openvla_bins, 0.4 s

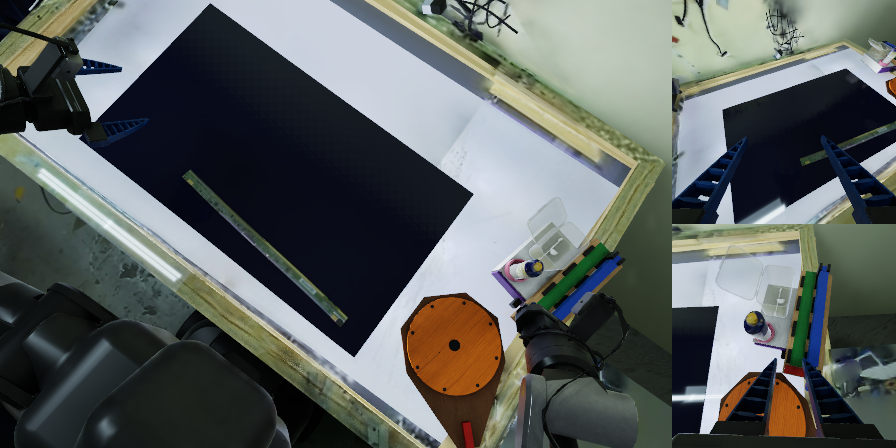R 380 167 792, 31 -26 91, 78 62 -9, 35. L -348 -213 712, 69 -28 67, 49 86 -15, 101. Camera 927, 4 -20 -98

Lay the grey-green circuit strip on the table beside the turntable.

54 112 139 134 117 77 115 128 128 128 128 128 128 255
